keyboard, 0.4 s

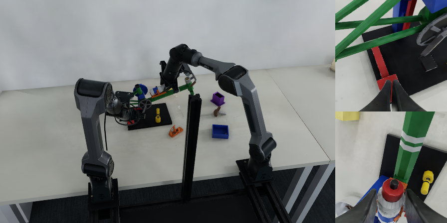R 1 822 1110, -26 93 26, 37 35 -86, 30. L -155 918 1016, 12 74 66, 98 0 -18, 0. Camera 1000, 1 66 75, 100 -2 0

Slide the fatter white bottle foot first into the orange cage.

R> d1 z10
